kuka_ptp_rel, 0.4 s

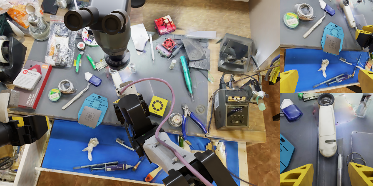R joints 39 111 51 21 8 6, 386 47 40, 69 37 -62, 47 -88 0, 42. L joints 33 64 51 -56 37 17, 247 269 176, 56 -35 -75, 1 -90 44, 75. Camera 128 -30 761, 37 5 -93, 12 -99 0

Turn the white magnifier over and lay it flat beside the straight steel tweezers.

R: PTP_REL {A1 0.05, A2 5.18, A3 4.18, A4 1.16, A5 0.13, A6 0.27}
R: GRIP(42.1)
L: GRIP(74.3)
